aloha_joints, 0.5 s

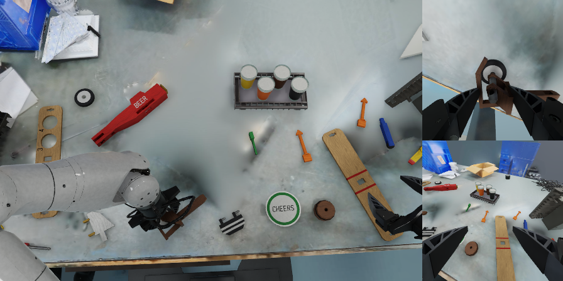R joints 11 56 -6 -129 54 31 48, 261 -410 245, 75 30 -58, 39 -92 3, 89. L joints 147 57 -118 -120 152 2 40, 252 127 54, -21 -15 -97, 59 -81 0, 62. Camera 120 6 1026, 34 -2 -94, -5 -100 0
[2.567, 0.990, -2.068, -2.099, 2.653, 0.032, 0.695, 0.69, 0.199, 0.977, -0.111, -2.258, 0.948, 0.548, 0.833, 0.99]

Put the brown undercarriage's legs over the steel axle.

[2.588, 0.995, -2.064, -2.090, 2.663, 0.028, 0.680, 0.23, 0.199, 0.977, -0.111, -2.258, 0.948, 0.548, 0.833, 0.99]
